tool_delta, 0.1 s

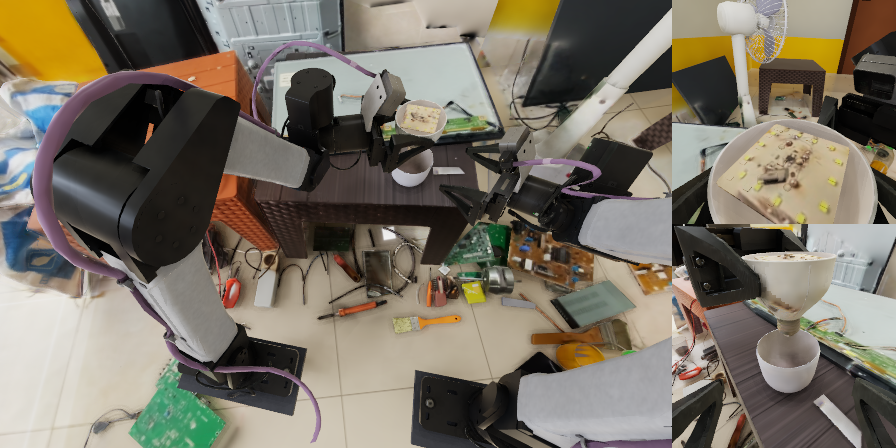R 178 423 287, -78 18 59, 61 2 79, 89. L 104 372 346, 99 8 14, 14 -3 -99, 78. Camera 512, -8 91 42, 100 9 0

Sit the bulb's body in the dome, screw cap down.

R500500500500500500501 L471502504500501501479
